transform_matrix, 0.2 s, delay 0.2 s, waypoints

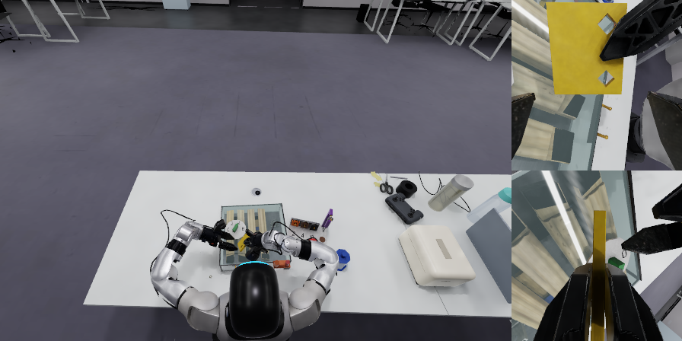R 258 24 152, 26 55 -79, 28 74 61, 7. L 261 75 147, -13 -87 -47, -77 -22 60, 79. Camera -108 13 1027, 65 -3 -76, -3 -100 2
right matrix: -0.924 0.279 0.263 0.258 0.381 0.741 0.553 0.024 -0.041 0.611 -0.791 0.152; gripper: 0.007
left matrix: 0.630 -0.766 -0.126 0.261 -0.438 -0.217 -0.872 0.075 0.641 0.604 -0.473 0.147; gripper: 0.079

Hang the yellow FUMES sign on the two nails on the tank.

right matrix: -0.924 0.277 0.263 0.257 0.379 0.741 0.554 0.025 -0.042 0.612 -0.790 0.152; gripper: 0.000
left matrix: 0.632 -0.766 -0.116 0.265 -0.435 -0.227 -0.871 0.091 0.641 0.601 -0.477 0.155; gripper: 0.078
